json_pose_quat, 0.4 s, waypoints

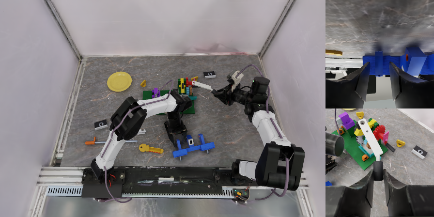R 346 -222 187, 62 73 -30, 76 -65 -1, 20. L 158 -42 33, -43 -12 -89, 24 -97 1, 38. Camera -160 0 962, 48 4 -88, 2 -100 -3
{"right": {"position": [0.346, -0.222, 0.187], "rotation": [0.250, -0.733, -0.335, -0.537], "gripper": 0.020}, "left": {"position": [0.158, -0.042, 0.033], "rotation": [0.033, 0.966, 0.117, -0.228], "gripper": 0.038}}

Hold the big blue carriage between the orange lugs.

{"right": {"gripper": 0.000}, "left": {"position": [0.158, -0.043, 0.034], "rotation": [0.034, 0.966, 0.117, -0.229], "gripper": 0.000}}
